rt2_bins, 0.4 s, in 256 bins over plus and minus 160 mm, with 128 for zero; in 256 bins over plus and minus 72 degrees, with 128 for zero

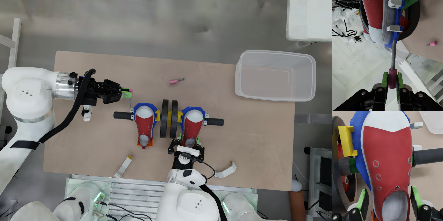R 378 -95 109, 73 -23 -64, -15 -97 17, 66. L 531 158 207, 3 -92 -39, 61 33 -72, 12. Camera 448 11 819, 5 0 -100, 8 -100 0

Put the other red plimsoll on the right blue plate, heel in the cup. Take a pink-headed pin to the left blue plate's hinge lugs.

0 112 133 146 128 127 128 55 128 128 128 128 128 128 255
